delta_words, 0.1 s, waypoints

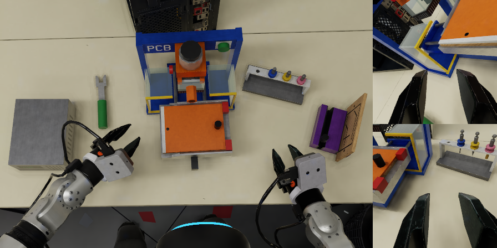R 194 839 187, -30 36 88, 95 7 29, 30. L -111 838 223, 61 30 73, 48 60 -64, 31. Camera 938, 0 96 28, 100 0 0

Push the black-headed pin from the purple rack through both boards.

R right 37 down 18 away 2 tipnear 4 cw 14 tipright 4 open 1 L left 15 up 7 away 1 tipnear 13 ccw 3 tipright 9 open 1
